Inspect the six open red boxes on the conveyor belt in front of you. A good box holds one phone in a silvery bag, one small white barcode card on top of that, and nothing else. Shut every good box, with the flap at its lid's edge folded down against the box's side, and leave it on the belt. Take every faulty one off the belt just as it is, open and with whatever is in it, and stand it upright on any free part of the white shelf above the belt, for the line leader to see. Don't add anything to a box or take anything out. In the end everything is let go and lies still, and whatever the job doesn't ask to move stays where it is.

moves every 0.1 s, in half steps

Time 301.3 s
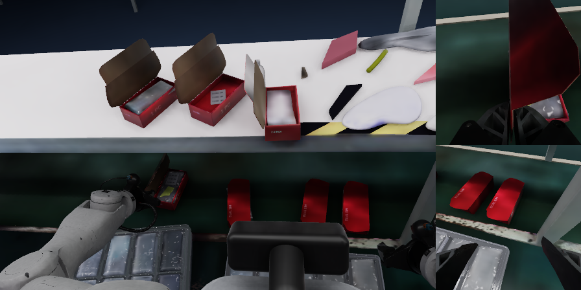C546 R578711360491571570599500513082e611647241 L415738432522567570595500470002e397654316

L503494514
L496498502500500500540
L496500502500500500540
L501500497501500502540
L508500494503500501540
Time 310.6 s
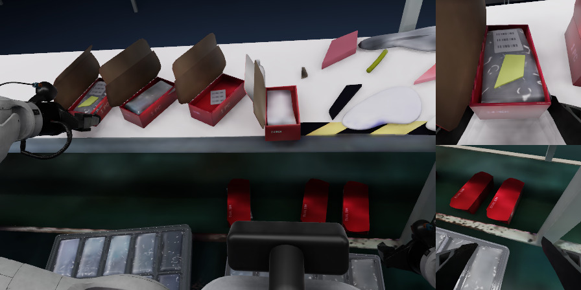C546 R578711360491571570599500513082e611647241 L398645423529563572593500462081e393587298

L495488485
L487474471
L481456454501502502500
L478446439501504502500
L479452423501520502500
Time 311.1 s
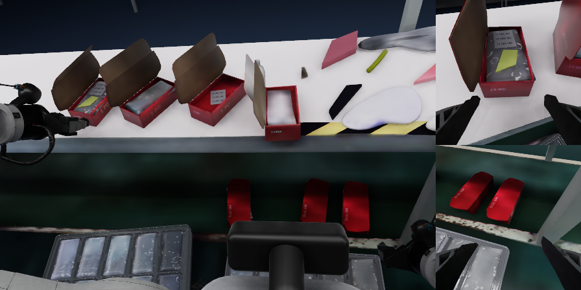C546 R578711360491571570599500513082e611647241 L395638412533564570591499458081e393584291

L481464413501534502500
L475478429501530502500
L482486446503524501500
L489492474503512501500
L493496495
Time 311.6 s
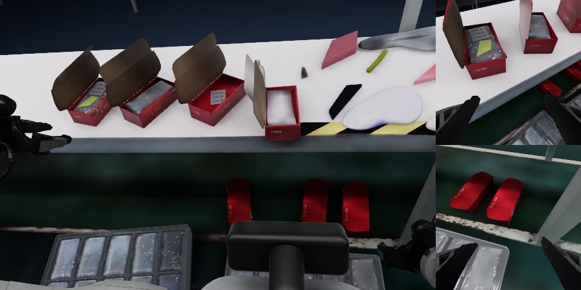C546 R578711360491571570599500513082e611647241 L392634398547563562580500439081e393584286

hold
hold
hold
hold
hold
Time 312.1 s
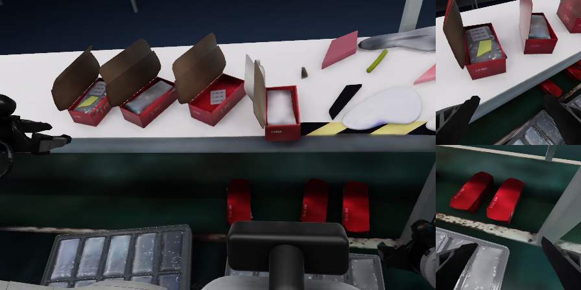C546 R578711360491571570599500513082e611647241 L392634398547563562580500439081e393584286

hold
hold
hold
hold
hold
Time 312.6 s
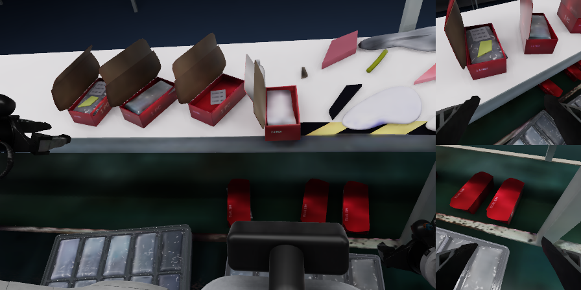C546 R578711360491571570599500513082e611647241 L392634398547563562580500440081e393584286

hold
hold
hold
hold
hold
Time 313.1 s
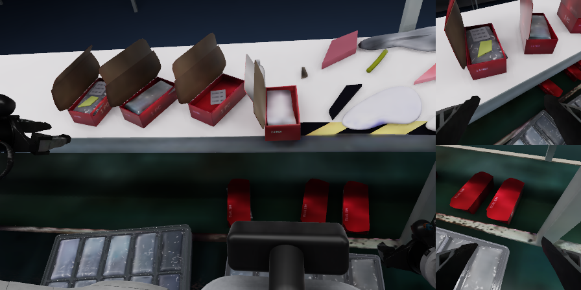C546 R578711360491571570599500513082e611647241 L392634398547563562580500440081e393584286

done
